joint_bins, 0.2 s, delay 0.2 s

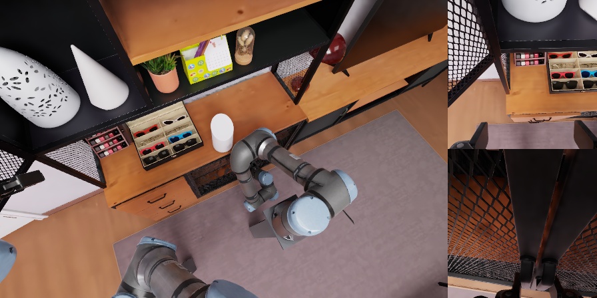R joints -81 -212 -89 66 89 1, 415 -372 -833, 57 7 -82, 13 -99 0, 32. L joints -45 -54 -111 -86 70 42, 377 352 129, 47 -4 -88, -3 -100 2, 87. Camera 53 -28 644, 35 -17 -92, -44 -90 0

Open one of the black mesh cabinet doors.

129 126 128 130 127 129 0 128 128 128 128 128 128 254
